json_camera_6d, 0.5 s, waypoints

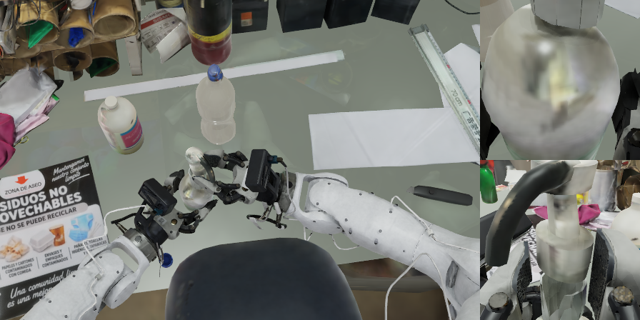R -73 16 1092, -96 -27 -12, 21 -90 38, 37. L -85 59 1212, 67 -66 35, 74 62 -25, 76. Camera 1230, 0 -39 -92
{"right": {"position": [-0.073, 0.016, 1.092], "rotation": [0.205, -0.336, -0.919, 0.207, -0.903, 0.376], "gripper": 0.037}, "left": {"position": [-0.085, 0.059, 1.212], "rotation": [0.047, -0.428, -0.903, 0.743, 0.620, -0.254], "gripper": 0.076}}

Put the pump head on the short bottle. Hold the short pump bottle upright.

{"right": {"position": [-0.076, 0.019, 1.100], "rotation": [0.204, -0.338, -0.919, 0.206, -0.903, 0.378], "gripper": 0.000}, "left": {"position": [-0.085, 0.059, 1.212], "rotation": [0.047, -0.426, -0.903, 0.743, 0.620, -0.254], "gripper": 0.035}}
